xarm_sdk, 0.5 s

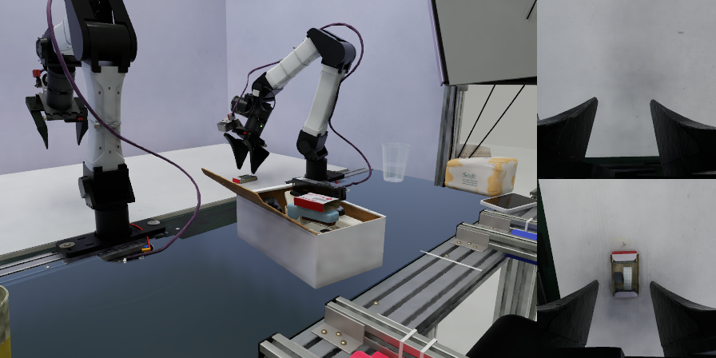R 182 -191 47, 2 55 -83, 100 -4 -1, 70. L 335 285 164, 59 -5 -80, -8 -100 0, 70. Camera -767 615 331, 70 -67 -25, -69 -72 0
right.set_servo_cartesian([182.2, -190.6, 47.4, -179.5, -33.6, 87.3])
right.set_gripper_position(634)
left.set_servo_cartesian([334.7, 284.7, 164.3, -179.9, -36.4, -4.6])
left.set_gripper_position(628)

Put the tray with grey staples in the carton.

right.set_servo_cartesian([184.7, -191.6, 44.0, -179.1, -34.6, 88.1])
right.set_gripper_position(645)
left.set_servo_cartesian([334.6, 284.7, 164.2, -179.9, -36.5, -4.6])
left.set_gripper_position(632)
